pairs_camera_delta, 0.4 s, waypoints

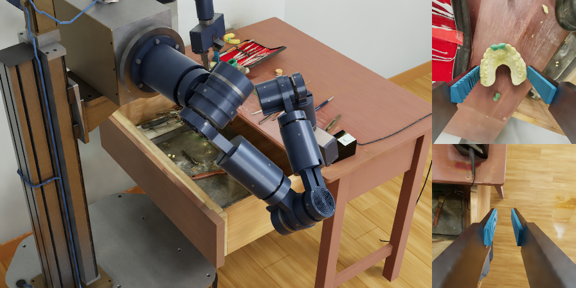R 255 61 1755, 22 64 74, 64 48 -60, 21. L -12 -266 2271, 11 84 54, -46 52 -72, 67. Base. Camera 1185, 0 -80 -60

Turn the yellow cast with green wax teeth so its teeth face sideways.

R: position x=+0 y=+0 z=+0 rotation rx=+0.0 ry=+0.1 rz=+0.1 grip=-1 | L: position x=-1 y=-2 z=-1 rotation rx=-0.4 ry=+13.5 rz=+9.8 grip=-41 | base forward=+0 left=+0 turn_left=+0.0
